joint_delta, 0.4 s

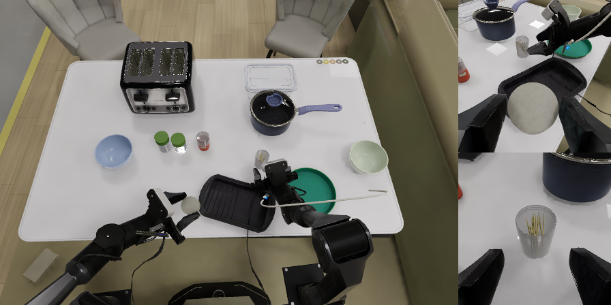R joints 9 102 -32 0 -33 1, 397 -204 63, 82 19 -54, 23 -97 0, 63. L joints -35 69 -34 91 -23 -79, 242 49 192, 47 -74 -49, -84 -54 0, 48. Camera 5 -46 975, 45 -3 -89, -6 -100 1

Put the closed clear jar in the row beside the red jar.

R498560451494488505501 L500500500501500496458
